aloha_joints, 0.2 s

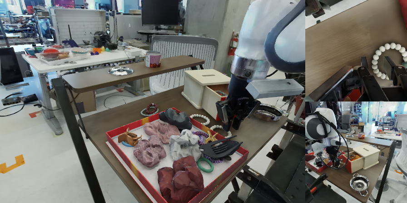R joints -15 34 6 -135 -20 170 30, 480 -49 27, 0 0 -100, 34 94 0, 33. Camera 278 428 336, 69 -55 -46, -61 -79 4
[-0.267, 0.593, 0.096, -2.364, -0.350, 2.972, 0.516, 0.37]

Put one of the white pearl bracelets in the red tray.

[-0.244, 0.643, 0.079, -2.322, -0.350, 2.983, 0.530, 0.36]
